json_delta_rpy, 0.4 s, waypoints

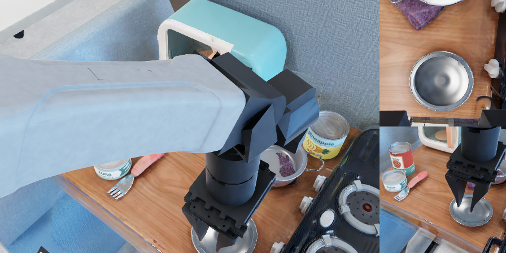R 232 -70 80, 11 1 -99, 4 -100 -1, 24. Camera 42 -183 569, 51 40 -76, 61 -79 0

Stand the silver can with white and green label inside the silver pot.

{"arm": {"position": {"x": 1.9, "y": 75.6, "z": 7.3}, "rotation": {"roll": 3.4, "pitch": -2.0, "yaw": -24.2}}}
